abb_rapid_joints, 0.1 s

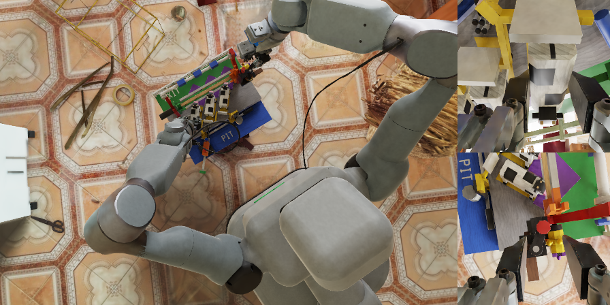R joints 83 61 -131 97 85 -15 -51, 478 -156 535, 5 33 -94, 99 -15 0, 32. L joints 112 70 -49 -113 48 -7 3, 462 90 372, 29 -32 -90, 65 76 -6, 30. Camera 223 91 1533, 4 -3 -100, -56 -83 0
T_ROB_R: MoveAbsJ [83.4,61.4,-130.9,96.5,84.6,-15.4,-50.7], vmax, fine, tool0;
T_ROB_R: g_MoveTo 32.0;
T_ROB_L: MoveAbsJ [112.4,69.6,-48.6,-113.4,48.1,-6.6,3.1], vmax, fine, tool0;
T_ROB_L: g_MoveTo 29.8;

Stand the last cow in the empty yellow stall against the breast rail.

T_ROB_R: g_MoveTo 32.5;
T_ROB_L: MoveAbsJ [112.4,69.7,-48.7,-113.5,48.0,-6.6,3.2], vmax, fine, tool0;
T_ROB_L: g_MoveTo 44.8;
